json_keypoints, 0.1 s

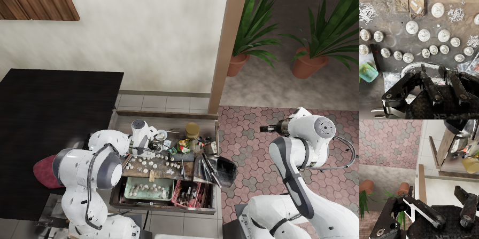R 349 -429 406, 49 1 -87, 0 100 1, 88. L 448 218 47, -1 0 -100, 15 99 0, 35. Camera -85 38 1240, 54 -3 -84, -9 -100 -2
{"right": {"points": [289.9, -430.0, 510.0, 349.0, -482.7, 404.9, 349.5, -374.9, 406.4]}, "left": {"points": [449.0, 218.6, 166.7, 452.4, 245.5, 46.6, 444.2, 190.9, 46.8]}}

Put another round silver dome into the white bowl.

{"left": {"points": [424.3, 234.5, 169.7, 426.3, 261.8, 49.7, 421.5, 206.7, 49.8]}}
